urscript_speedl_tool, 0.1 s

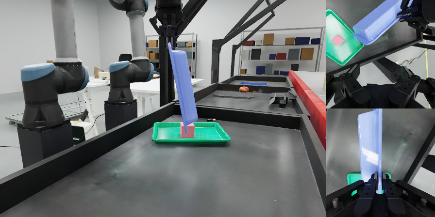R 21 -41 736, 1 100 -2, -100 1 4, 7. L 6 -153 931, -27 91 -32, -62 -42 -67, 85. Camera 370, 0 23 97, 100 0 0

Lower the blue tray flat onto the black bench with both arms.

speedl(in_tool([0.042, -0.009, -0.022, -0.14, 0.03, 0.36]), a=5) # right
rq_move(255) # right
speedl(in_tool([0.000, 0.000, 0.000, 0.00, 0.00, 0.00]), a=5) # left
rq_move(0) # left
